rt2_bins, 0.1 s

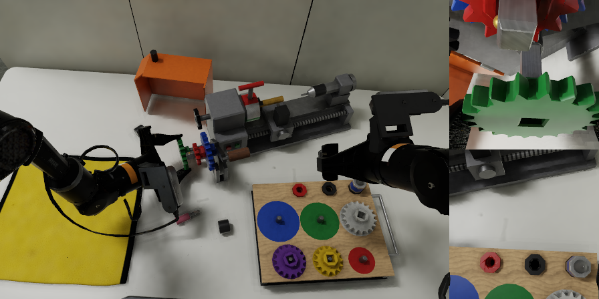R 300 -246 212, 57 14 -81, 17 -98 -5, 91. L 376 66 49, 66 -63 -42, -68 -26 -69, 74. Camera 6 -54 708, 51 3 -86, 6 -100 0

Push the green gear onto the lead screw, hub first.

0 128 128 128 128 128 128 18 128 126 128 129 125 128 172
